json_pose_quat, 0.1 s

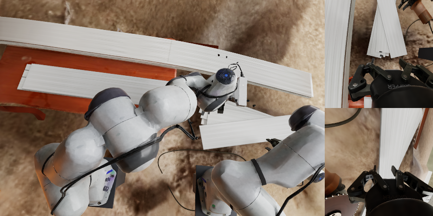R 243 -711 -230, 52 20 -83, 82 15 55, 58. L 414 -314 51, 7 -26 -96, -100 5 -8, 88. Camera 90 -23 948, 28 2 -96, 8 -100 0
{"right": {"position": [0.243, -0.711, -0.230], "rotation": [0.144, 0.602, 0.744, 0.252], "gripper": 0.058}, "left": {"position": [0.414, -0.314, 0.051], "rotation": [0.065, 0.679, -0.722, 0.117], "gripper": 0.088}}

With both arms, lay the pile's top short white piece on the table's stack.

{"right": {"position": [0.254, -0.718, -0.242], "rotation": [0.155, 0.597, 0.742, 0.264]}, "left": {"position": [0.422, -0.323, 0.030], "rotation": [0.065, 0.683, -0.718, 0.113]}}
